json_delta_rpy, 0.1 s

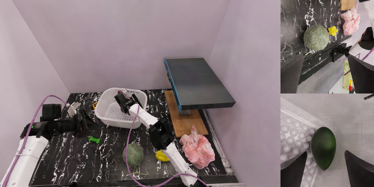R 536 -15 82, 77 -21 -60, 17 -84 52, 68. L 251 187 268, 44 -69 -58, 0 -65 76, 79. Camera -68 -53 856, 69 0 -73, -3 -100 -3

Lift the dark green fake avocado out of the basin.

{"right": {"position": {"x": 2.5, "y": -2.1, "z": -4.2}, "rotation": {"roll": -0.1, "pitch": 0.0, "yaw": 0.1}, "grip": 0.78}, "left": {"grip": 0.92}}
